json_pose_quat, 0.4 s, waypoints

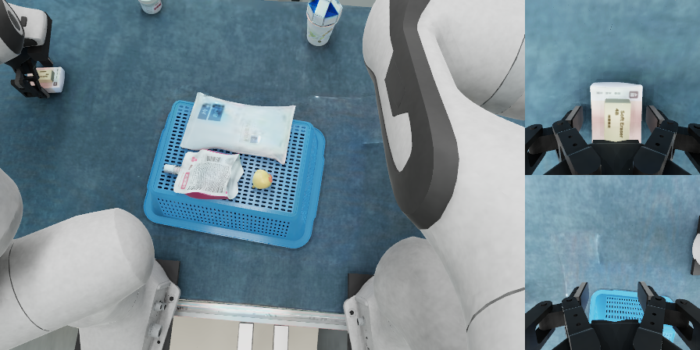R 303 -223 248, 0 0 -100, -100 -2 0, 56. L 435 519 17, 0 0 -100, -99 -14 0, 72. Camera 1 2 804, 30 2 -95, 7 -100 0
{"right": {"position": [0.303, -0.223, 0.248], "rotation": [0.002, 0.713, -0.701, 0.001], "gripper": 0.056}, "left": {"position": [0.435, 0.519, 0.017], "rotation": [0.001, 0.754, -0.656, 0.002], "gripper": 0.072}}

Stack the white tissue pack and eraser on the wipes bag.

{"right": {"position": [0.303, -0.223, 0.249]}, "left": {"position": [0.435, 0.520, 0.016], "rotation": [0.002, 0.755, -0.656, 0.001], "gripper": 0.032}}
